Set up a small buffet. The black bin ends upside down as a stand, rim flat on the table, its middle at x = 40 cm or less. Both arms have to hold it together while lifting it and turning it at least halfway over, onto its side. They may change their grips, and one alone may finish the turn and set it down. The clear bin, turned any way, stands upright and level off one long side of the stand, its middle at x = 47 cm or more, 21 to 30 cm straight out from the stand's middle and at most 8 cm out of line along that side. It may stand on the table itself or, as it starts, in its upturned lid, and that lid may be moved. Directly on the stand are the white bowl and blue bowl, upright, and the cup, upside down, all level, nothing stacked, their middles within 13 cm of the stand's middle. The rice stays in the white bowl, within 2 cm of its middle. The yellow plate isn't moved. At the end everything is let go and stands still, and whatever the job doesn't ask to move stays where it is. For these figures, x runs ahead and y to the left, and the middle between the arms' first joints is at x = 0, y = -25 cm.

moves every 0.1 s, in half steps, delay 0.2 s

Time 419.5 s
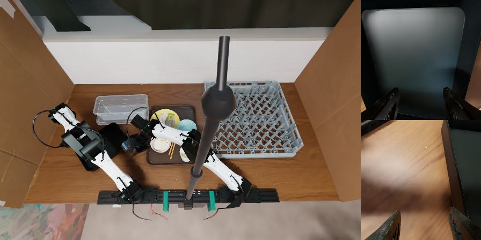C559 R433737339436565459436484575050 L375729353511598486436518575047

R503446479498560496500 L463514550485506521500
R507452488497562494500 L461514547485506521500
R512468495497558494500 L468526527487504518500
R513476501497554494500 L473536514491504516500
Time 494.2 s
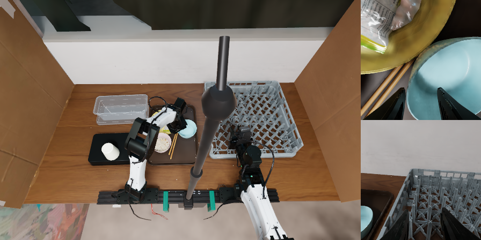C559 R566693357486507599599495514033 L500737376518598512588478542034

L484530479491500507500
L484530479490500508500
L484530479491500507500
L484530479491500507500
L484530479491500507500
L483530481491500507500
L485528482491500507500
L488524486493500508500
L488520488494500506500
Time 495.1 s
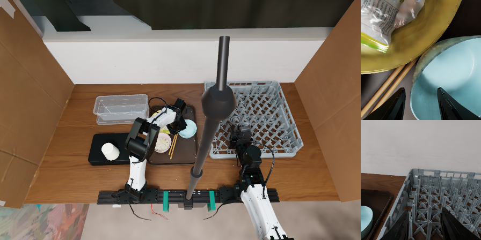C559 R566693357486507599599495514033 L500738375518598511588479543034

L489518487494500506500
L489518487494500506500
L489518487494500506500
L489518487495500504500
L489518487495500504500
L489516487494500506500
L490514489495500504500
L490514489495500504500
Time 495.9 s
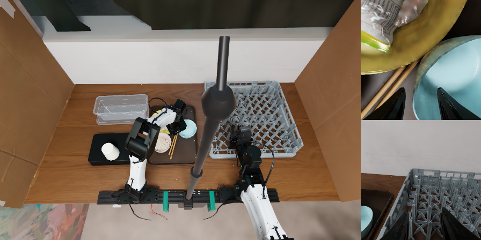C559 R566693357486507599599495514033 L499739375517598510588480543034

L490514489495500504500
L490514489495500504500
L490514489495500504500
L490514489495500504500
L492514490495500504466
L493512491495500504466
L494508494498500503488
L493506496
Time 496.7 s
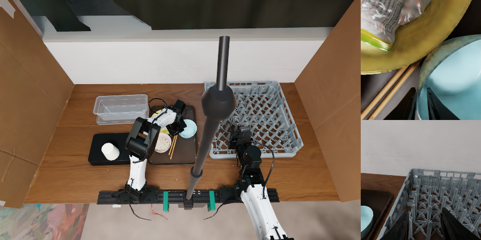C559 R566693357486507599599495514033 L499740374517598509588481543008

L494508494
L494506494
L494470494
L494434494
L496402500
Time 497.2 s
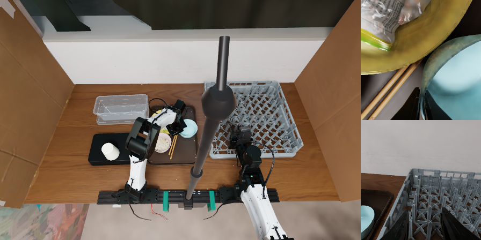C559 R566693357486507599599495514033 L499740374517598509588481543004

L501376517511500497496
L490366529518500492496
L474372529521498492496
L445406519517498494496
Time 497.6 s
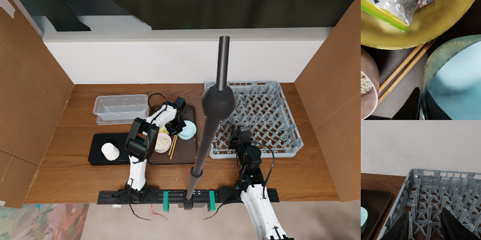C559 R566693357486507599599495514033 L497732370513599500589489545004

L425434516515498495496
L416452508512500495496
L412466495509500496496
L413472490508502498496
